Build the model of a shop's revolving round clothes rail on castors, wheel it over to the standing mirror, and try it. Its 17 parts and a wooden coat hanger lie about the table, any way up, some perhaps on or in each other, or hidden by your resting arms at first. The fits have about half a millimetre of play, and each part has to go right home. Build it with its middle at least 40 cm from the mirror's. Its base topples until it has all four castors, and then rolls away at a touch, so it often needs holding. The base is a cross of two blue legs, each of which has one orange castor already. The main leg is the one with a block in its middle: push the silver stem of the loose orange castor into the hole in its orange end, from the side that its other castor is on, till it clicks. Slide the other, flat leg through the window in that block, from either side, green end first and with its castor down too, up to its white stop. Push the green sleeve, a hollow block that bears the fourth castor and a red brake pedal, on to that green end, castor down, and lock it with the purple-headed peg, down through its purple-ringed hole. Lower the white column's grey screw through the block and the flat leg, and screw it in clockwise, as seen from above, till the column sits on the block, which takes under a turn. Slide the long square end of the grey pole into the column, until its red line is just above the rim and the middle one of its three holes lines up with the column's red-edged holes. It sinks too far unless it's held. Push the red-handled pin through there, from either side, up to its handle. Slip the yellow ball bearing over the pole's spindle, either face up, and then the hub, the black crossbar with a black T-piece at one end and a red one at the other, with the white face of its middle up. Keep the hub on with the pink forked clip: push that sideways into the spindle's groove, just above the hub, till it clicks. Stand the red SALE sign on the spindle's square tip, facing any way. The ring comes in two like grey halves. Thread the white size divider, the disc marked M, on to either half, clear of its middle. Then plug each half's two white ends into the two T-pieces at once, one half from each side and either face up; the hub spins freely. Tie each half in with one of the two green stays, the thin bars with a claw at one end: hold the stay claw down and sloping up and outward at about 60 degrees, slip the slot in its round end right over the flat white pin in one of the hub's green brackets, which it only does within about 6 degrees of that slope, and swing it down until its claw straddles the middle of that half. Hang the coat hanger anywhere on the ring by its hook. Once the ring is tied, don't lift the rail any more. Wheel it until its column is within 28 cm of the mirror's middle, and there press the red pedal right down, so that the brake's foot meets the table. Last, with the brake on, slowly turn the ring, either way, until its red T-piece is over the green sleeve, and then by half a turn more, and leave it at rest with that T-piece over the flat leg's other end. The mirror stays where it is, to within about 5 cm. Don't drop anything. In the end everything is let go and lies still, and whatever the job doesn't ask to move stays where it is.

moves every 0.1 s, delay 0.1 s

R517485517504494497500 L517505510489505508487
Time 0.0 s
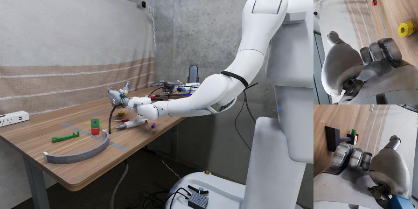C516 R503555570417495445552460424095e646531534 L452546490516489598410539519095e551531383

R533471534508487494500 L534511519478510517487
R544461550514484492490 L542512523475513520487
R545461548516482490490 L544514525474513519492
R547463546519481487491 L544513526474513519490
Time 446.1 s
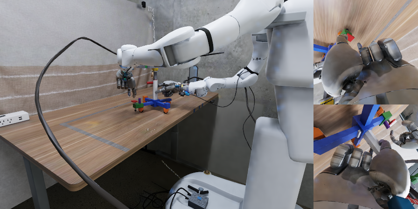C516 R500557519417544466538501407028e649534529 L465558491500600499440500580041e520499382

R514507512 L508499510
R516507516 L511500513500502500496
R518507517 L513500516
R519507519 L514499519501501500495
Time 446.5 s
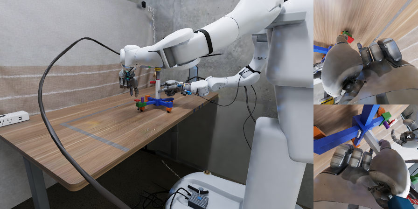C516 R505557524417544466538500408028e653532532 L468558495500600499440501580040e520500383

R520507520 L515496521
R521507521 L518498523500502500495
R521507522 L520499524
R521507522 L520498526500502500495
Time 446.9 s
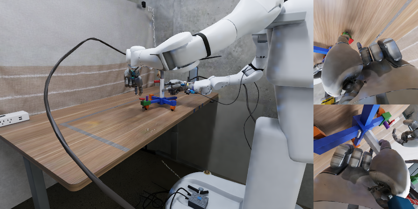C516 R511557533417544466538500408028e660528536 L475558503500600499441500581032e520502387

R521507522 L519496526
R521507522e519489505 L519497526501502500495
R522507522e518489504 L519497526
R522507523 L519498526500502500495
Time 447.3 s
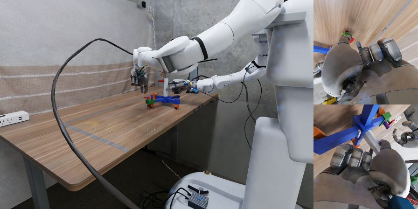C516 R519557542417544466538500408028e667523540 L482558513500600500443500582023e521504393

R521507524 L520497526
R521507524 L519497526500502500495
R521507524 L519498526
R521507523 L519498526501502500500
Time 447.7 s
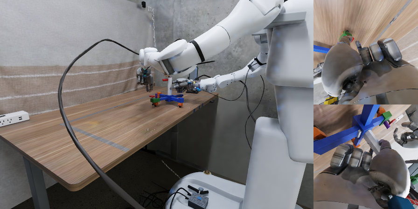C516 R526557552417544466538500408028e673517543 L490557523500600499445501583015e521506400

R521507523 L519499525
R522507523 L518500525500501500495
R522507523 L519500525500502500495
R521507523 L519499526500502500494
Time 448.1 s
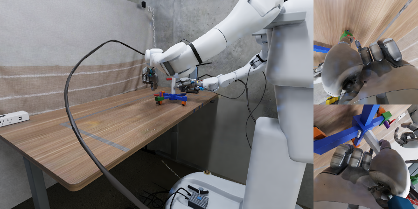C516 R533557562417544466538500408028e677511545 L498558533500600500447500585007e522508408

R521507523 L518500525
R521507523 L518500525
R521508523 L518501525500502500500
R521508523 L518501525
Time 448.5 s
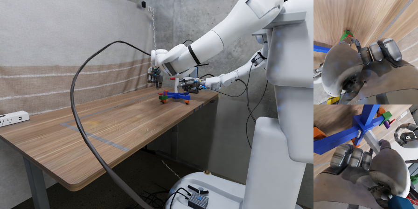C516 R541557572417544466538500408028e680506547 L506558543500600500448500585000e524508416

R522507523 L518500525
R521507523 L518500526500502500500
R520508521e507500495 L518501526
R519508520e507503494 L517501525
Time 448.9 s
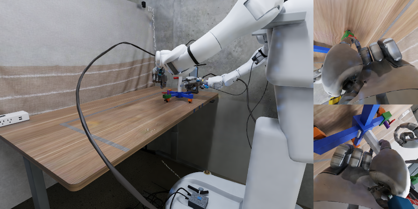C516 R548557581417544466539500408028e681502548 L514559553501600500450501587000e527508426

R519507520 L517501524500501501500
R517508517 L516501522
R515508513 L513501520500501500500
R510508507 L508500512
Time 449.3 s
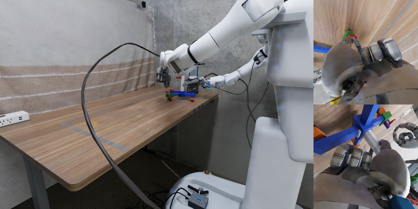C516 R554557589417544466538501408028e683503547 L521559562500600500451500587000e530507434

R508508505 L506500510
R508507504e504506494 L506500511500501500500
R508507504e504506494 L507499511
R507507503 L505499509
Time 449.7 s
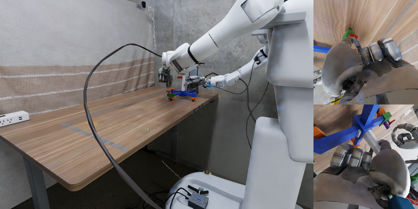C516 R556557592417544466539501408028e683503547 L524560566500600499452501588000e532505439

R505508501 L504499507
R505508500 L503500507
R504508499 L502499505
R503508498 L502499505
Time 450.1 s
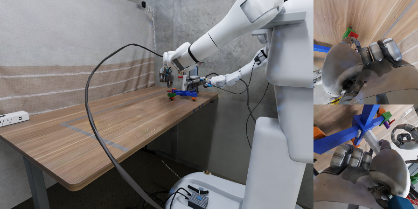C516 R557557594417544466538501408028e684503546 L526560569501600499452501588000e534505441

R503508498 L502499505
R503507498 L501499504
R503507498 L500499503
R503508497e502505496 L499499502
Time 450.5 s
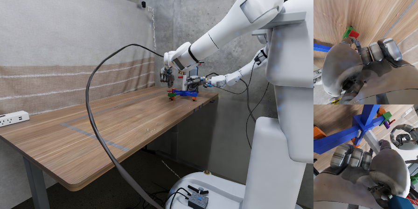C516 R557557594417544466538501408028e684503546 L527560570501600499452501588000e535504443

R502508497e502505496 L499498501
R502507497 L499498501
R502507497 L499498501
R502508497 L499499501
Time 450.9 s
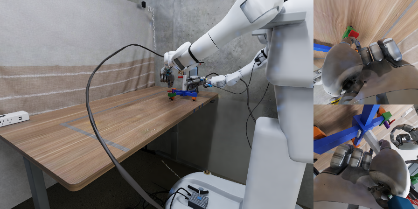C516 R558557594417544466538501408028e684504546 L527560571500600499452501588000e535504443

R502508496 L499499501
R502507496 L499498501
R502507496 L499498501
R502508496 L499498501
R502508496 L499499501
R502507496 L499499501
R502507496
R502508496
R502508496
R502507496
R502507496
R502508496
R502508496
R502507496
R502507496 L500502500
R502508496 L500505501
R502508496 L501506501
R502507496 L502507501
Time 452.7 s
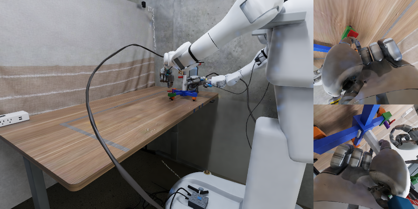C516 R558557594417544466538501407028e684504546 L527561571500600500452500588000e535504443

R502507496 L502508501
R502508496 L502508500
R502508496 L501508499
R502507496 L502509500
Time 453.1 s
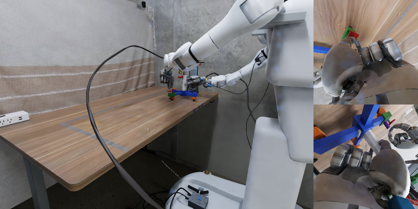C516 R558557594417544466538501407028e684504546 L527563572500600500452500588000e536504444

R502507496 L502507500
R502508496 L502508499
R502508496 L501508500
R502507496 L501510499
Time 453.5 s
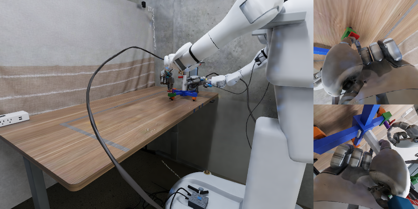C516 R558557594417544466538501407028e684504546 L527565572500600500452500588000e537505445

R502507496 L502509499
R502508496 L502511498
R502508496 L502512497
R502507496 L502512497
